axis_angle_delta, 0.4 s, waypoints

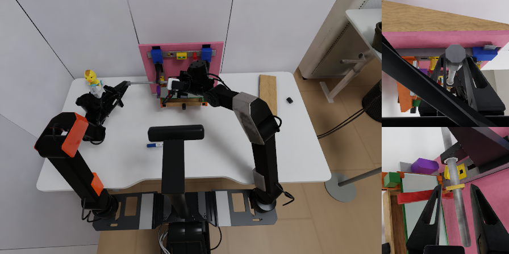R 425 35 182, 55 76 -36, 70 -19 68, 31. L 430 224 176, 86 -51 1, 0 1 100, 19. Camera -147 -32 806, 49 -1 -87, -5 -100 -1

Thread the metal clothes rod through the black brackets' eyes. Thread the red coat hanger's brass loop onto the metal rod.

right position: -3.4 -0.2 3.2; rotation: 0.72 -0.68 0.09 0.2; gripper: 3.1
left position: 0.0 0.0 0.0; rotation: -0.89 0.45 0.02 0.2; gripper: 0.6
